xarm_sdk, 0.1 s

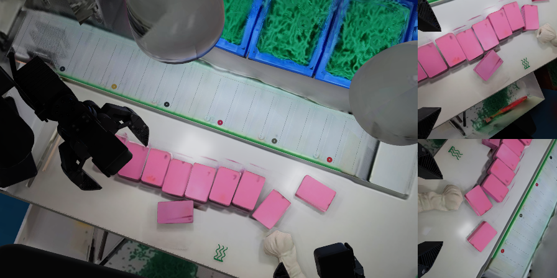R 219 -247 101, 42 27 -87, 54 -84 0, 89. L 264 110 101, -18 -37 -91, -90 44 0, 103. Camera 173 -80 998, 20 7 -98, 33 -94 0
right.set_servo_cartesian([219.5, -247.1, 101.2, 179.9, -29.7, 33.0])
right.set_gripper_position(698)
left.set_servo_cartesian([264.4, 110.1, 101.0, 180.0, -24.2, -116.2])
left.set_gripper_position(812)

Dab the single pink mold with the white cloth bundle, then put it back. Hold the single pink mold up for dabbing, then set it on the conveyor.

right.set_servo_cartesian([215.4, -236.6, 88.5, 179.9, -27.2, 35.1])
right.set_gripper_position(682)
left.set_servo_cartesian([255.2, 88.9, 90.3, 180.0, -22.0, -125.7])
left.set_gripper_position(810)
